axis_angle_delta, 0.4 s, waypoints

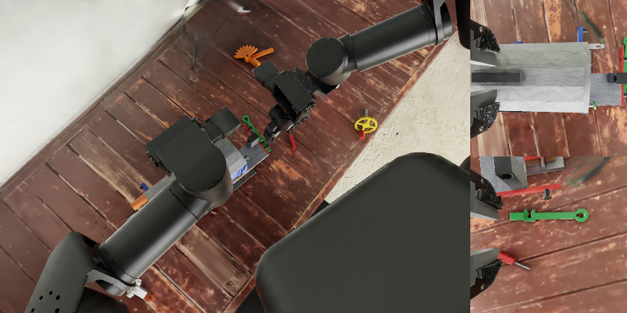R 285 -275 101, 0 1 -100, -26 -97 0, 37. L 364 -6 211, 1 1 -100, -99 17 0, 31. Camera 180 48 953, 18 -20 -96, -75 -66 0

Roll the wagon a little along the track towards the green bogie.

right position: 0.0 0.0 0.0; gripper: 3.8
left position: 0.1 0.0 -1.2; rotation: -0.55 0.05 0.83 0.2; gripper: 3.2
